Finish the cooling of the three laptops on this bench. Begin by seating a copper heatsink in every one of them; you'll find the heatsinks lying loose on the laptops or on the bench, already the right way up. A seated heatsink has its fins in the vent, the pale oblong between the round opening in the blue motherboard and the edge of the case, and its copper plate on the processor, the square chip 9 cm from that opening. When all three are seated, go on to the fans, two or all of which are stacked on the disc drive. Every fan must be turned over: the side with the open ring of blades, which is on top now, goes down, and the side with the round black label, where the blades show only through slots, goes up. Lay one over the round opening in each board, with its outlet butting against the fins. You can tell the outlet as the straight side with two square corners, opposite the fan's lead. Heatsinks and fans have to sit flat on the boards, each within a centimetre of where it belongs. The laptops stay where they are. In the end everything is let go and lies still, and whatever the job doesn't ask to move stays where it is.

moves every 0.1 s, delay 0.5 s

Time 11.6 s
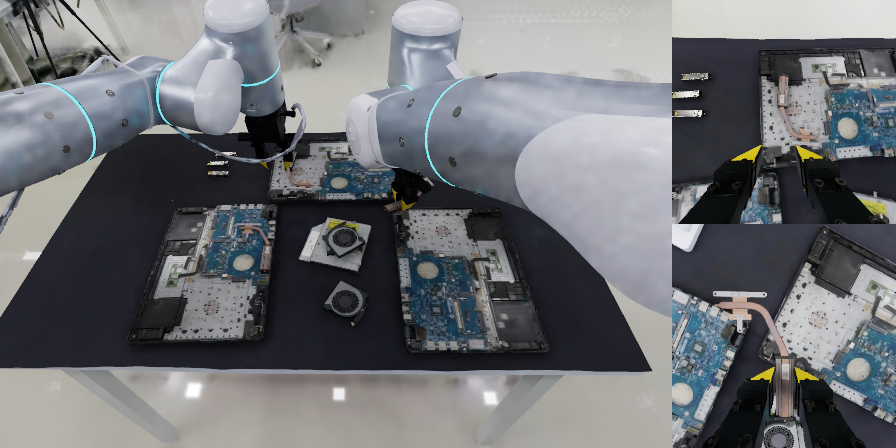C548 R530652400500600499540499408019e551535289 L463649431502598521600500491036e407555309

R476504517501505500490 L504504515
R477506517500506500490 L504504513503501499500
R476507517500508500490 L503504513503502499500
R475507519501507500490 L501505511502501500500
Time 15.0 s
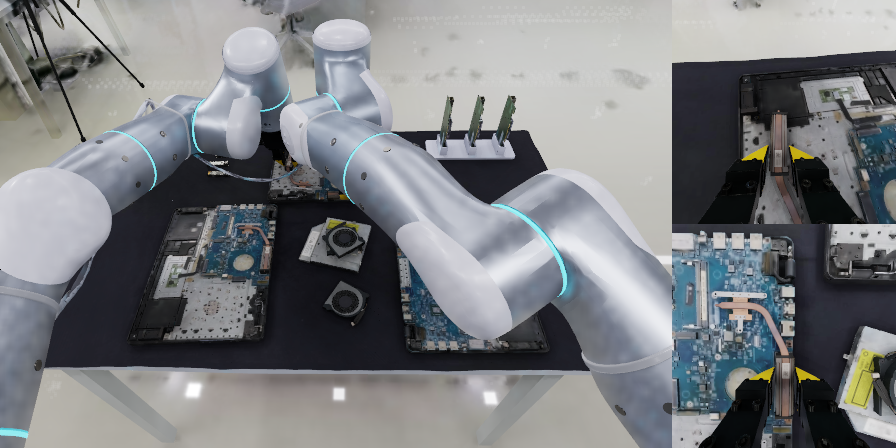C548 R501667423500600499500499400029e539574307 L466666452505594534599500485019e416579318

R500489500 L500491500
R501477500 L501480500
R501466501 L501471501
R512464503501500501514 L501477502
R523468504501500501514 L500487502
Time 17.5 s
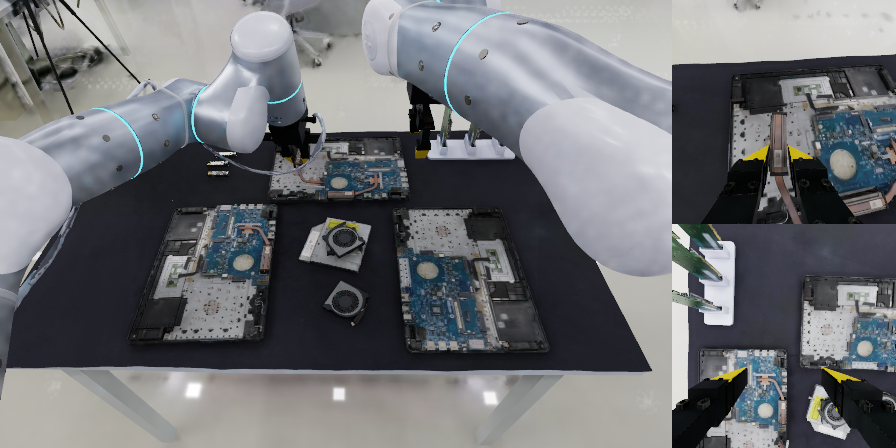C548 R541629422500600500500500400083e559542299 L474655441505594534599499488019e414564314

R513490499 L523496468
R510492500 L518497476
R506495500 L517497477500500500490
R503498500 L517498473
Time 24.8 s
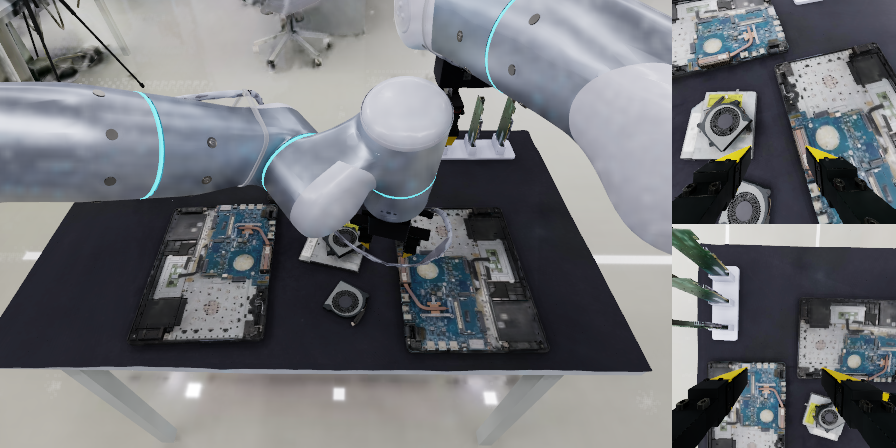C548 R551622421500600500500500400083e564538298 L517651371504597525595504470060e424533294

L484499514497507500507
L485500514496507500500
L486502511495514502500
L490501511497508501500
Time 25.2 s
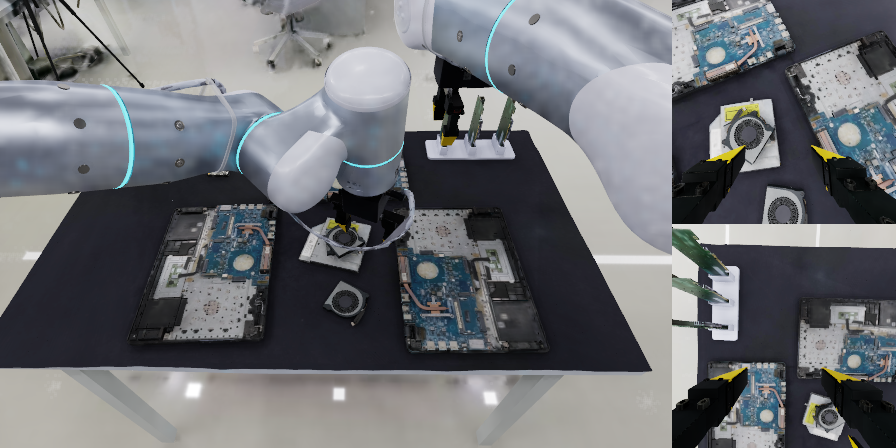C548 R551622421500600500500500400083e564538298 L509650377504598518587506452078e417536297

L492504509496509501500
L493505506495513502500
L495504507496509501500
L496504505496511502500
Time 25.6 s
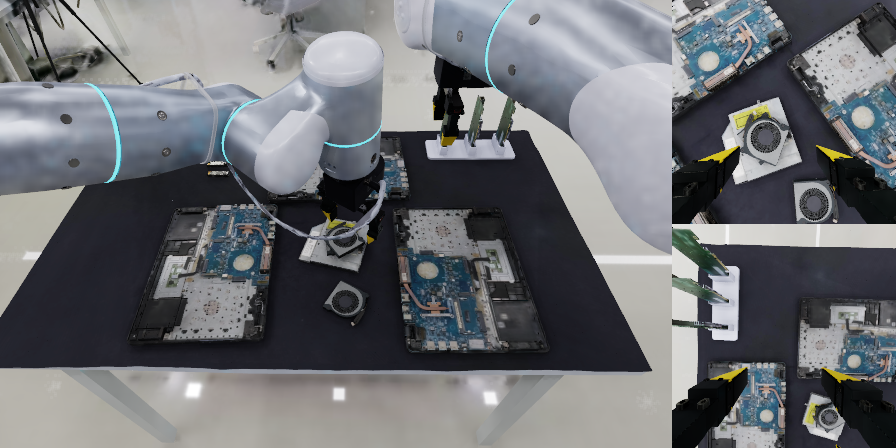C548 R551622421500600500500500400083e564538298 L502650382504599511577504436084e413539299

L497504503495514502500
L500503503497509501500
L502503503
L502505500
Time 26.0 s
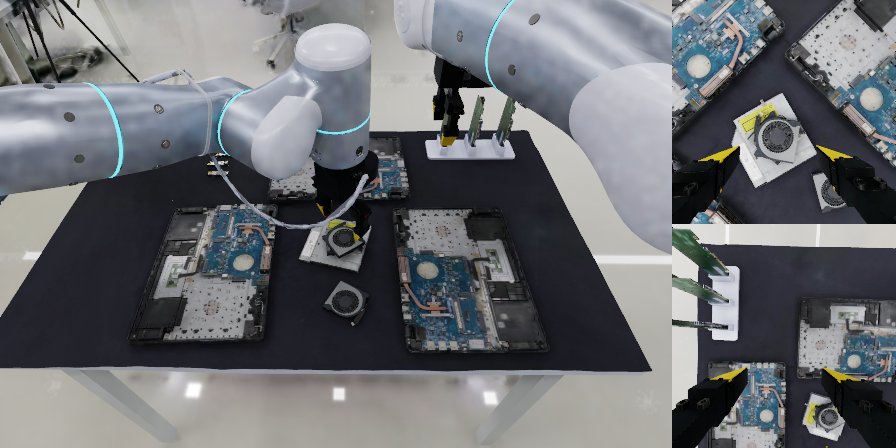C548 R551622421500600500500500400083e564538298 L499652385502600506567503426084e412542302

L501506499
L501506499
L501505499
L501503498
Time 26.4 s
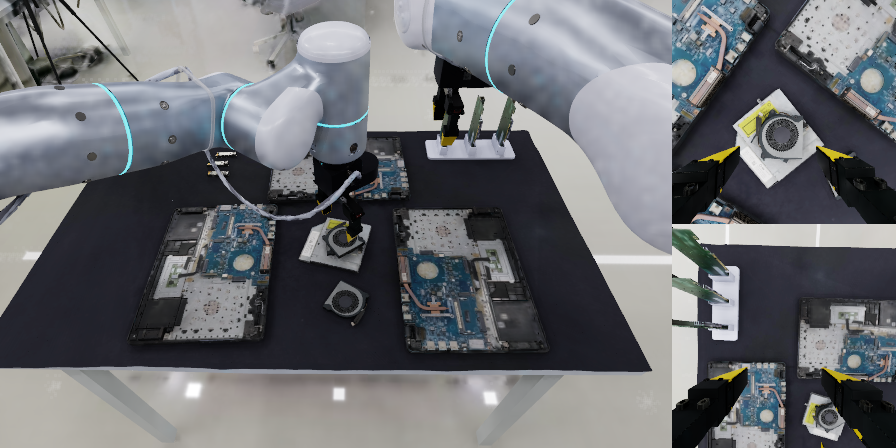C548 R551622421500600500500500400083e564538298 L497653386500600501556501417084e413545304

L501501499
hold
hold
R497497496504493499500 L501510499
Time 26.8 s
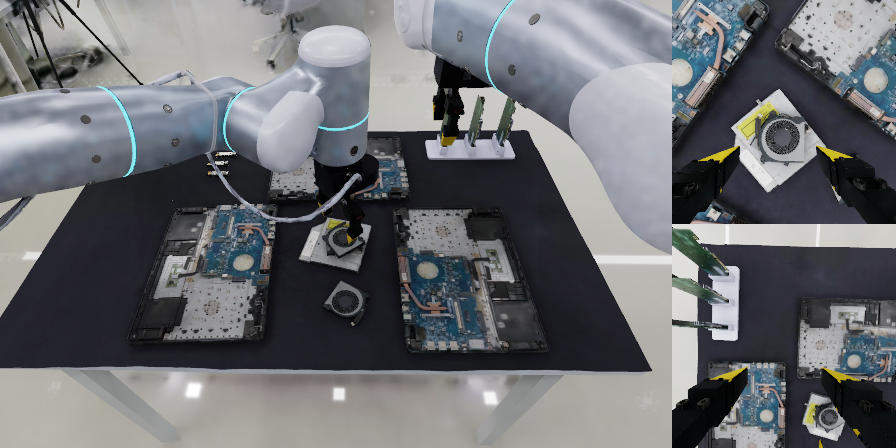C548 R551622421500600500500500400083e564538297 L497655386500600501556500417084e414546305

R493493493508486499500 L501520499499501500500
R488489484508484498500 L500525497
R487487481508484498500 L499525498
R486486480508484498500 L500516499
R487487479508484498500 L500510498
R487487480509484498500 L500504499500500500460
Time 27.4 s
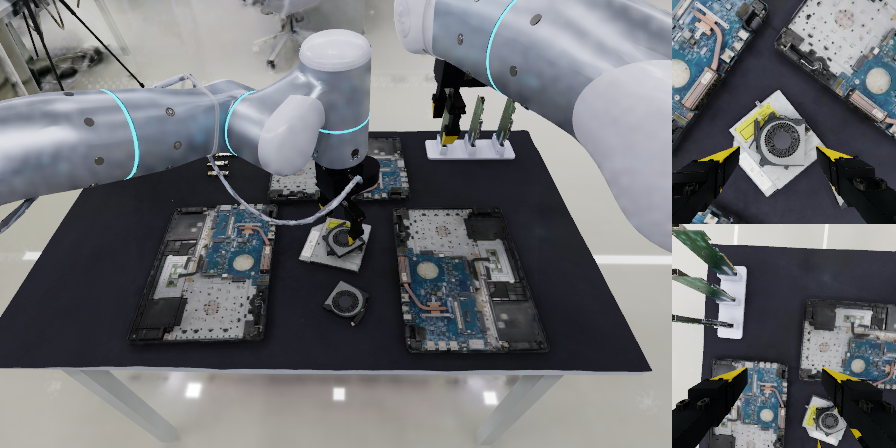C548 R550621422501600507511506401083e563534294 L498658386501600501555500417084e414547305

R487487480509484498500 L500501500500500500460
R487488479508484498500 L500496500500500500460
R487488480508484499500 L499491500500500500460
R487488481508484499500 L500481500500500500460
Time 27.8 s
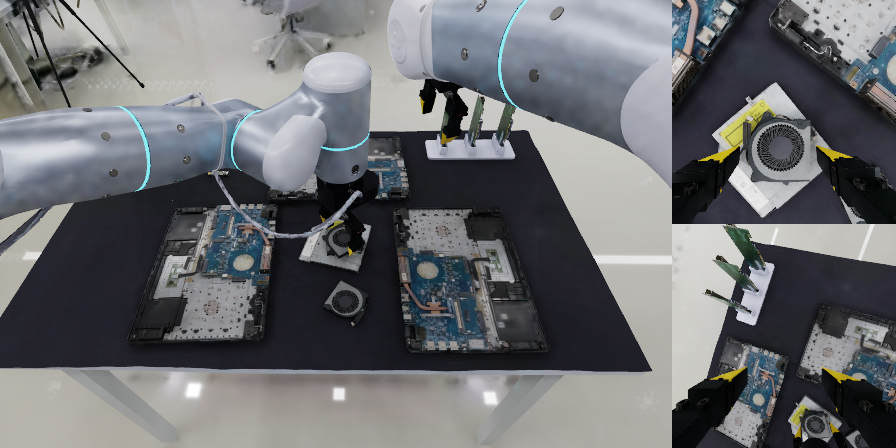C548 R545615417501598520535519408083e563525283 L498665386500600500555500416084e415550307

R488488481509484499500 L501472501500500500460
R488488481509484498500 L504466501497499493490
R488489480508484498500 L506463502493497486490
R488489481508484499500 L501465504490495484490
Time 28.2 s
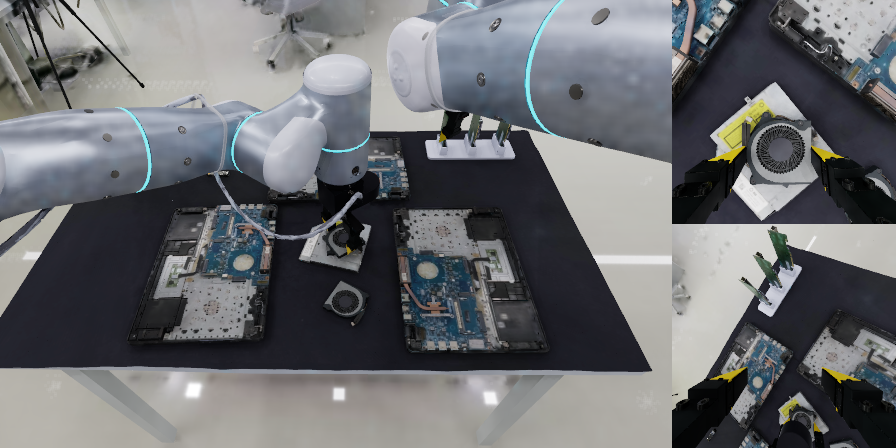C548 R541610412498595532554528421083e564518273 L498665386500600500555500416069e415550307

R488489482508484499500 L498468505490495483490
R488490482508484499500 L499468505491496483490
R487490483509483499500 L499468503490496484490
R488491484509483499500 L501468503490495484490
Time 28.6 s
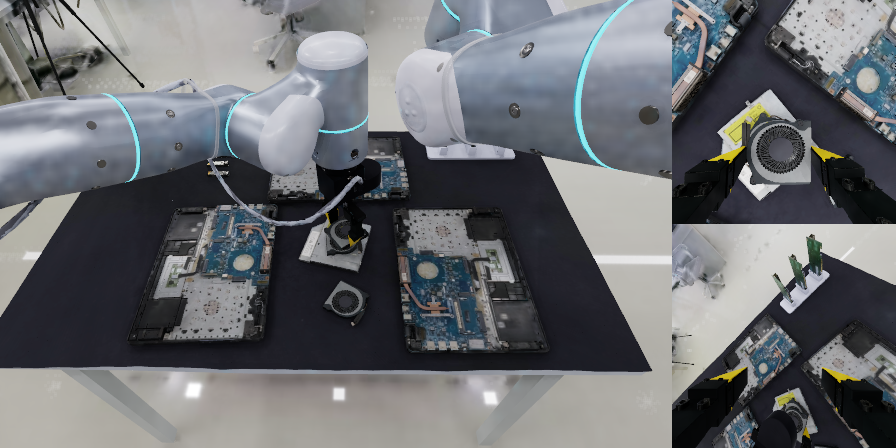C548 R535604406490589545574537444083e568512264 L501653384509599493555489417069e411548306

R489492484508484499500 L501467504490495483490
R490492485508484499500 L500468502490496483490
R489492485508484499500 L500469503490496483490
R490493486508484500500 L500470503490496484490
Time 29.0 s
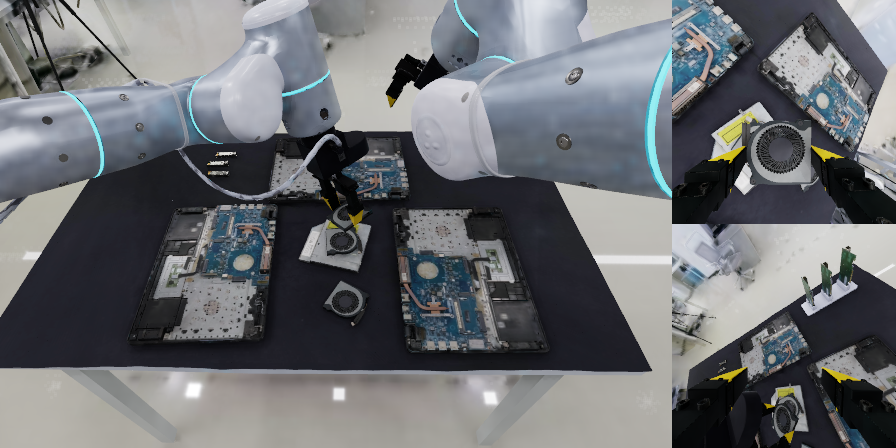C548 R530599401481582553586540469083e575509259 L501641384532592479554464424069e401551306

R492495487508484500500 L500470503490496484490
R494496489507484500500 L501471502490497483490
R494496489507484500500 L501473501490497483490
R494494490508485500500 L501476501490496484490
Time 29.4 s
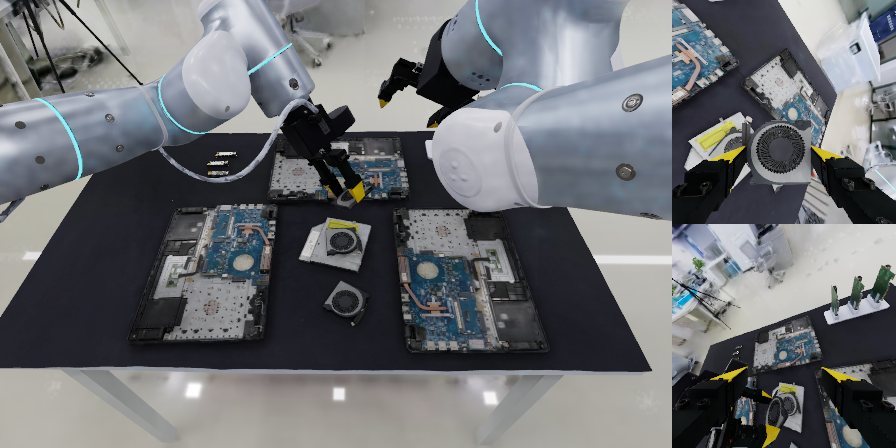C548 R526594397470575558592540497083e584507257 L503628384554578468546441434069e394556307

R495496491508484500500 L501478499489497484490
R495497491508484500500 L501479499489497484490
R497496493507485501500 L501481499490497483490
R497497493507484500500 L502483498490497483490
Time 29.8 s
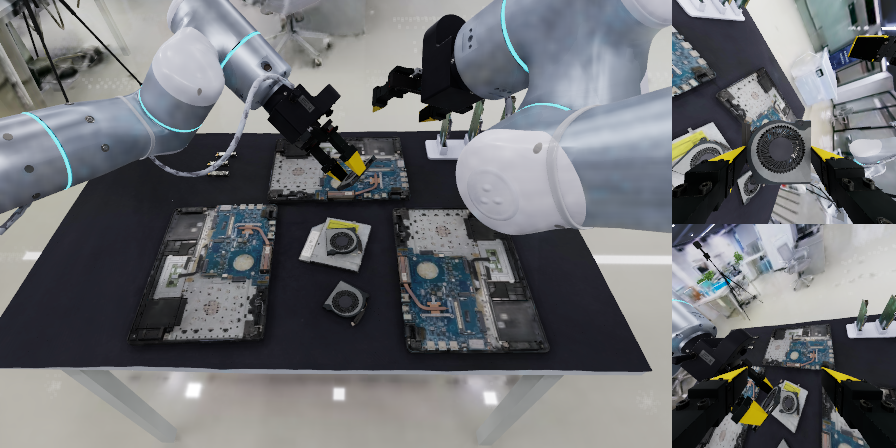C548 R522591393457569558590535525083e596508258 L505615385572557461533422446069e388562308

R497495494508484501500 L502484497489497484490
R499494496508485501500 L502485497489498484490
R499495496508485501500 L502486497489498483490
R500496499504492502500 L502494498493499490490
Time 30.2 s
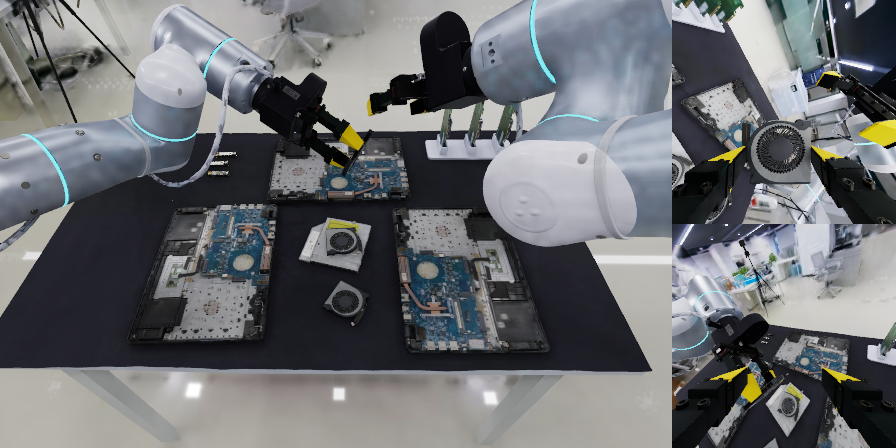C548 R519588389445563555582527551083e610512263 L505606385585533459516410460069e382568309

R501497500503492502500 L502496496493499490490
R498497498506487499500 L502488498492498487490
R500495500504492501500 L502494496494499491490
R501495501504493502500 L502497497494499491490
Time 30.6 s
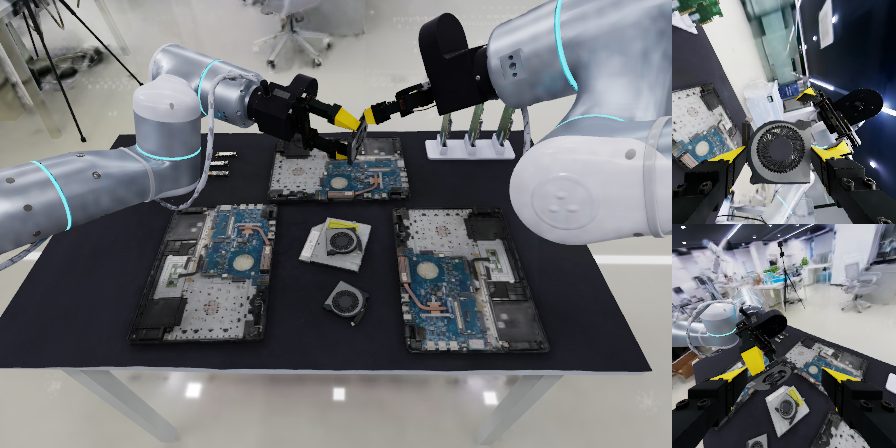C548 R517587387435558549569518570083e624519267 L506599386591509459498404473069e378575309

R499498498506490500500 L501492499493498489490
R499497500505491501500 L501494498493498489490
R499498500505488501500 L501495497492498487490
R498498499507485500500 L501493497490498484490
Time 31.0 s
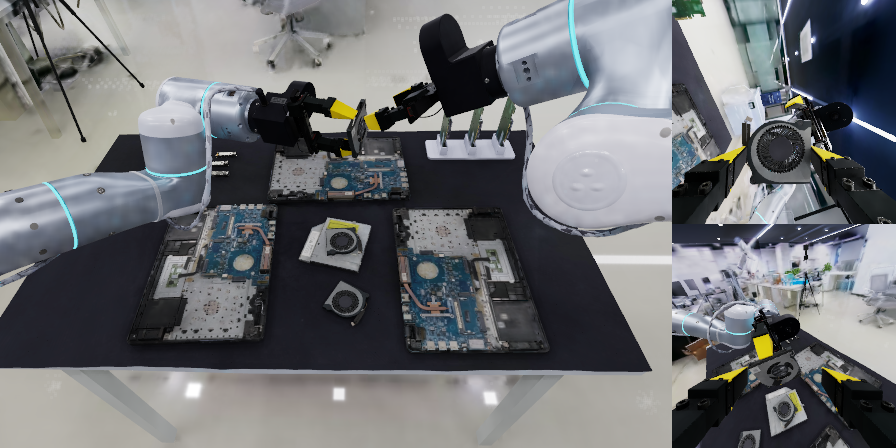C548 R516586385429555543557511581083e633526271 L506596385592491462484403483069e375581309

R500496502504492501500 L502497496493499490490
R500497503504492501500 L502499495493499490490
R498500499507486499500 L500494499492498486490
R499498502503492501500 L501498496494500490490
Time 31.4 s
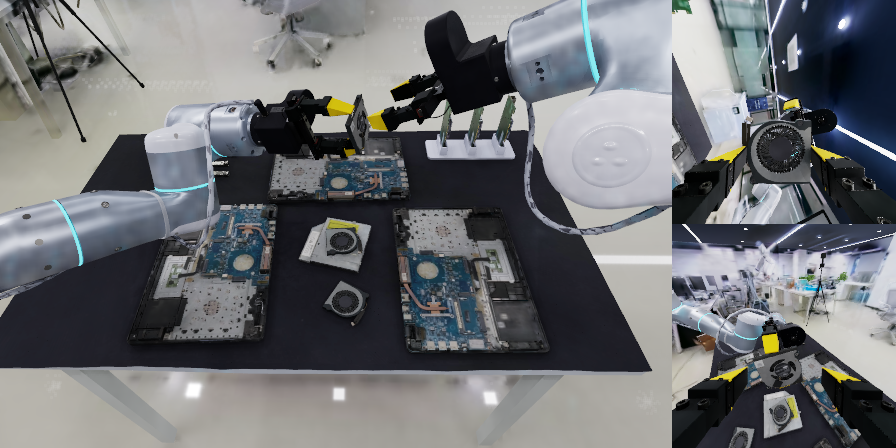C548 R515585384422553535541501591083e640532273 L506593386590472468468406492069e372588309

R501497505 L502502496497500496490
L501498499
R498501499 L500497500
R498501499 L500498500
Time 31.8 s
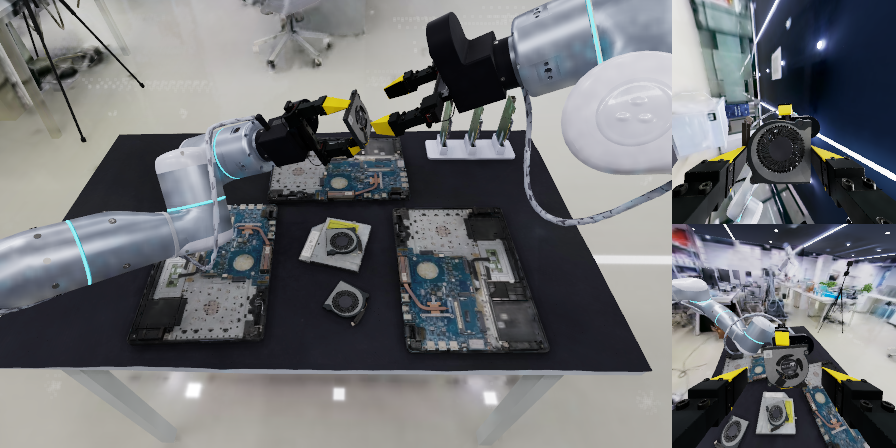C548 R515585383419552527527492596083e644537275 L506591386586456474454411500069e370595309

R498501499
hold
hold
hold
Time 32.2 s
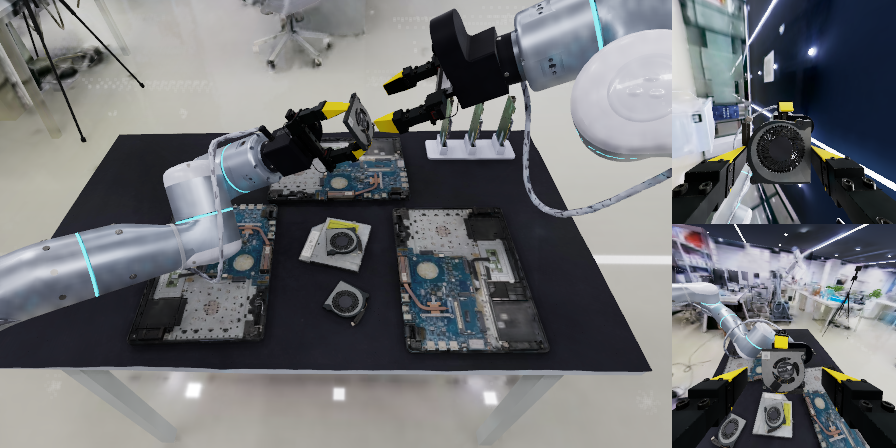C548 R515584384417550525523491597083e646540277 L507592385583450476449414504069e370599309

hold
R490507503
R481513506
R477516505
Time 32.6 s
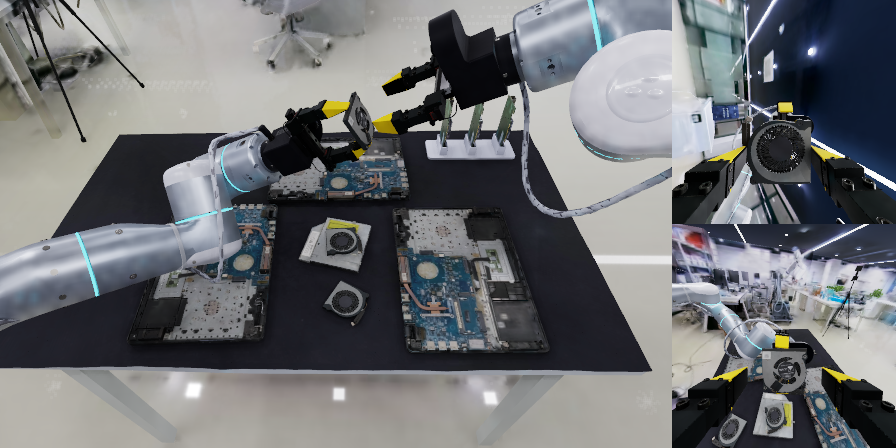C548 R515584384417550524523491597083e645540278 L507592385583450476449414504069e370599309

R478514503
R485509502
R490506501
R495502502501500499460
R498500501501500499460
R499499500500500500460
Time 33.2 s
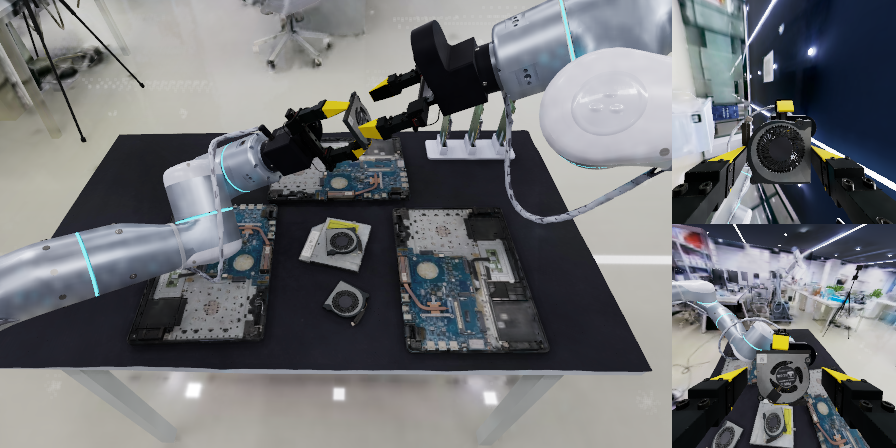C548 R508588386417550524523491597083e641541282 L507592385583450476449414504069e370599309

R499499500500500500460
R499499500500500500460
L500500500500500500516
L500500500500500500516
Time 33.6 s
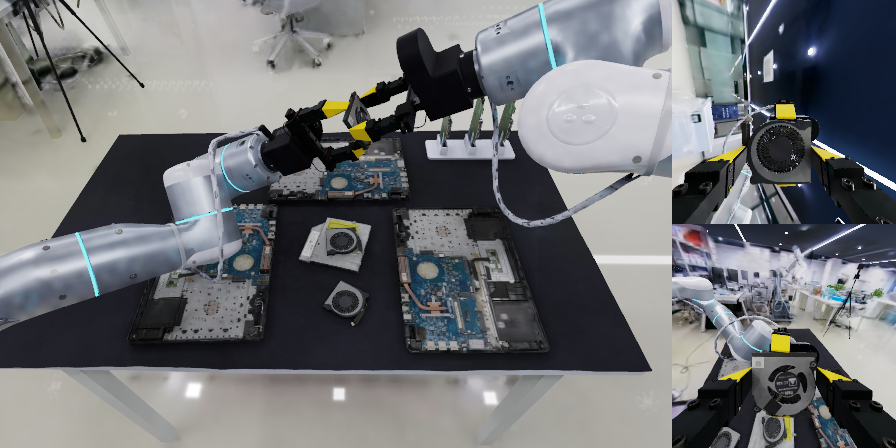C548 R506590387417550524523491597070e639541284 L507591385583450476449414504069e370599309

L500500500500500500513
hold
hold
hold
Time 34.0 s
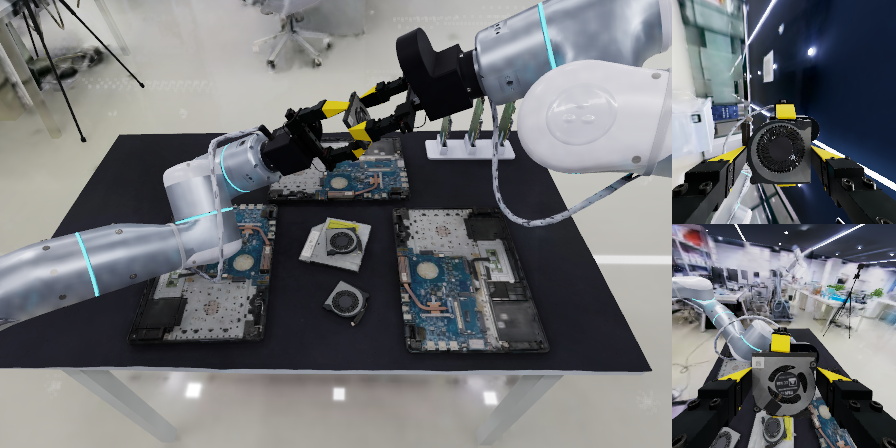C548 R506590387417550524523491597070e639541284 L507591385583450476449414504071e370599309

hold
R506497498 L494503502
R511494497 L488507503
R518504494500499496490 L487518505500499509500
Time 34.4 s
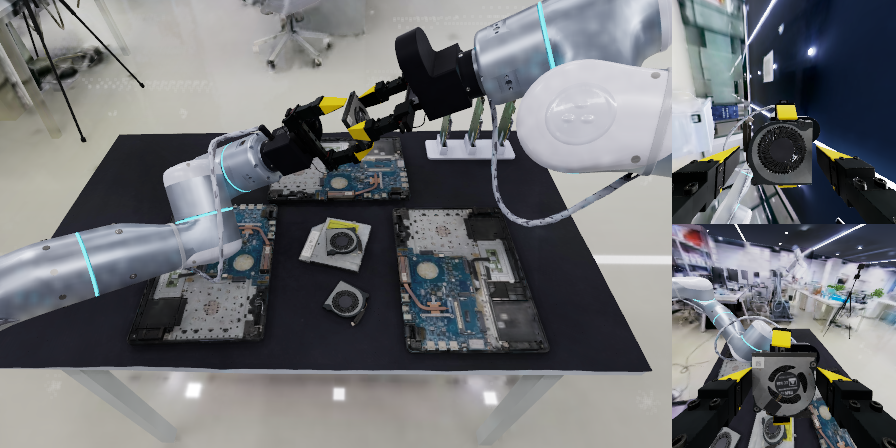C548 R506590387417550524523491597070e639541284 L507591385583450476449414504084e369599309

R523517491499499492490 L488528505501498517500
R525525490498499490490 L489528505502497520500
R525526489498499489490 L491527504502497520500
R523524489499500490490 L494527501502497519500
R522525488499499490490 L495528500501497519500
R521528487498499489490 L497529499501498520500
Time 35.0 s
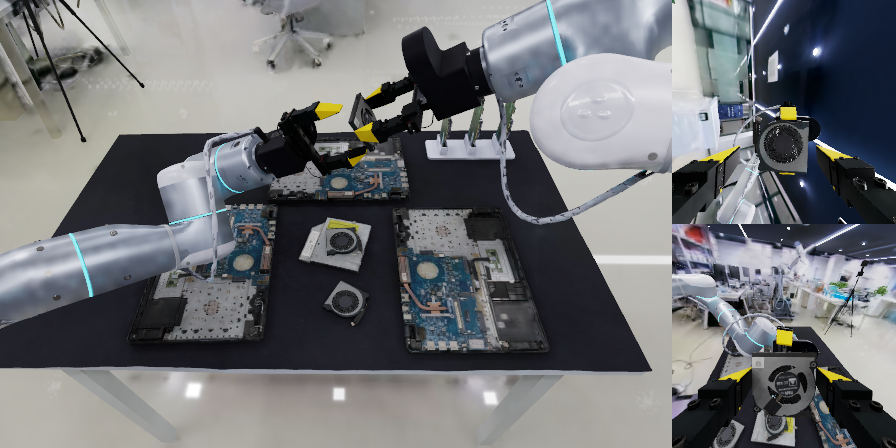C548 R510592384420555522521491597070e641540281 L503598386588459476459409503084e368596308

R520527489498499490490 L498528499501498520500
R519528489498499490490 L499527500502498520500
R518529489498499490490 L499528499502498520500
R517530489498498490490 L500527499501498519500
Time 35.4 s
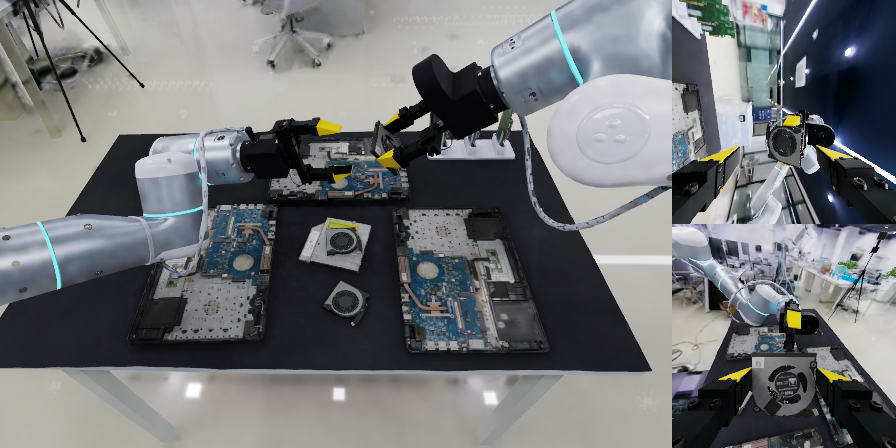C548 R519603380428567519517491598070e643538277 L501610388597485480485401500084e365585305

R516531489498499490490 L501527498501499519500
R515531490498499490490 L501526498501499520500
R514533489498498489490 L501524500502498520500
R513533491497499489490 L500522501502498519500
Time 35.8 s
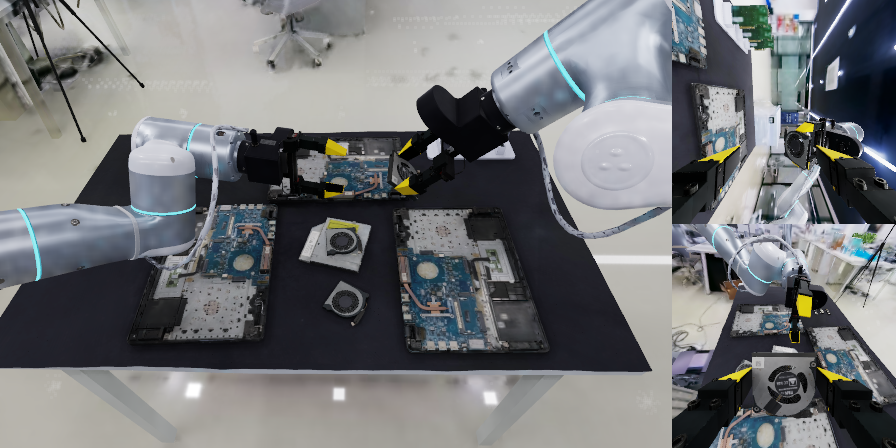C548 R526614376439577516515491599070e643536275 L500622389598514484514401499084e367575303

R511534491497499490490 L501522500502498519500
R509535491498498490490 L500521500502498520500
R509536490497498489490 L501519499502499520500
R508533491497498489490 L502518500502499520500
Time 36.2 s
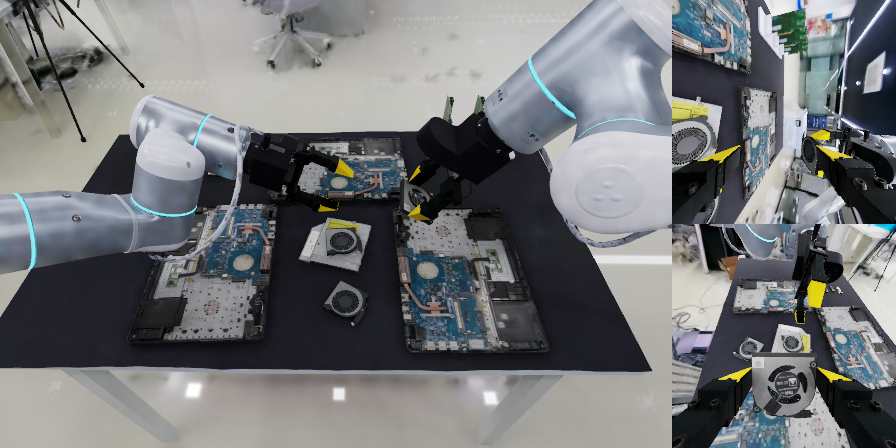C548 R532625372450586513512491599070e642535275 L501633388591540487541409499084e373565303

R506529494497498490490 L501517500502499520500
R504526494497498490490 L501516500502499520500
R504525495498498489490 L501514501502499520500
R503521497498498490490 L501512501502499520500
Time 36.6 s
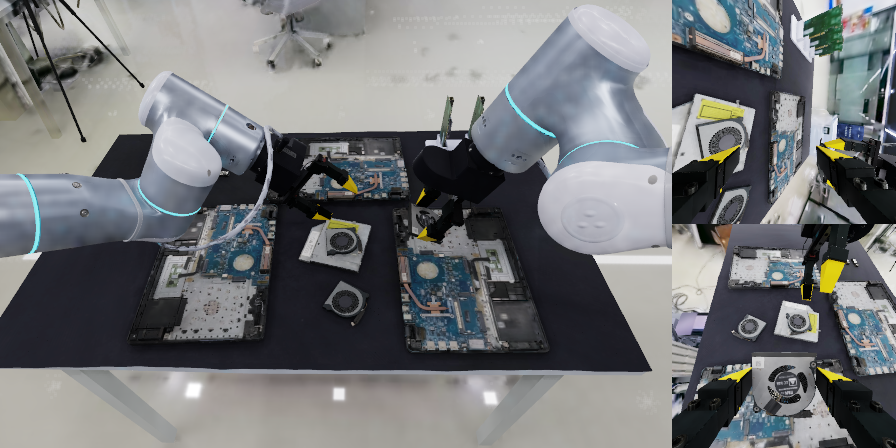C548 R536636370461592510510493599070e639534277 L500641388579561491561421500084e381557303

R502519497498498490490 L501511501502499520500
R501516499498499490490 L501509501502499520500
R500514498498498490490 L501508501502499521500
R500511500498498490490 L502506502502500521500
